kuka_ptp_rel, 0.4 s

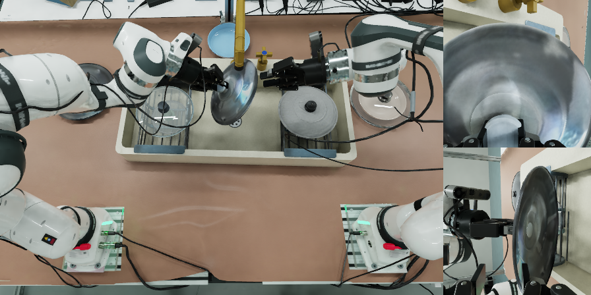R joints 29 -8 1 -138 95 127 -35, 414 -94 342, 4 94 -35, -4 -34 -94, 43. L joints -25 8 -12 -122 -68 138 15, 441 39 261, -4 -76 -65, 0 -65 76, 32. Camera -38 30 1035, 32 1 -95, 0 -100 -2

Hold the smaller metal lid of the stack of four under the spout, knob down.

R: PTP_REL {A1 0.66, A2 1.59, A3 0.73, A4 1.24, A5 1.27, A6 0.99, A7 -0.62}
R: GRIP(42.2)
L: PTP_REL {A1 0.01, A2 0.07, A3 -0.04, A4 0.10, A5 0.02, A6 0.05, A7 -0.21}
L: GRIP(0.1)
